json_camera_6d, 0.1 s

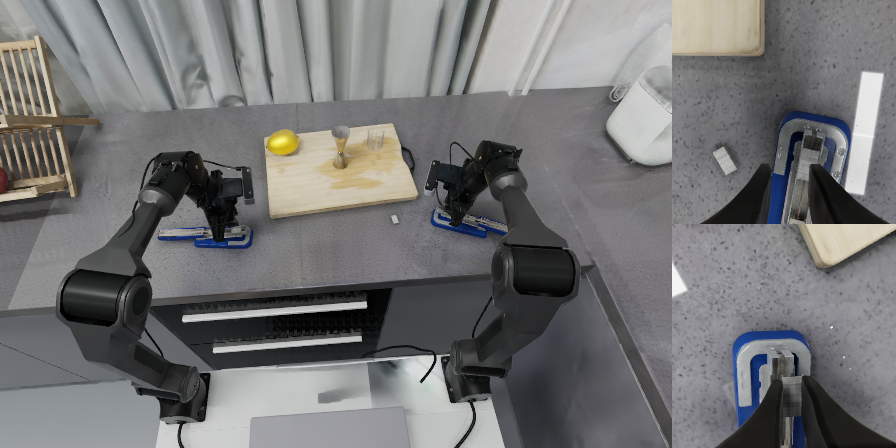R 268 -47 903, -10 33 94, 31 -89 35, 11. L -233 -14 863, 17 38 91, 16 90 -40, 19. Camera 781, -1 -56 -83
{"right": {"position": [0.268, -0.047, 0.903], "rotation": [-0.946, -0.324, 0.014, 0.309, -0.886, 0.346], "gripper": 0.011}, "left": {"position": [-0.233, -0.014, 0.863], "rotation": [0.973, -0.214, -0.091, 0.160, 0.901, -0.404], "gripper": 0.019}}

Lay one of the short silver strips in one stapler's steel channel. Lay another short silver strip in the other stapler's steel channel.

{"right": {"position": [0.266, -0.038, 0.909], "rotation": [-0.944, -0.328, 0.019, 0.312, -0.876, 0.367], "gripper": 0.000}, "left": {"position": [-0.243, -0.041, 0.869], "rotation": [0.913, -0.407, -0.017, 0.374, 0.853, -0.364], "gripper": 0.025}}
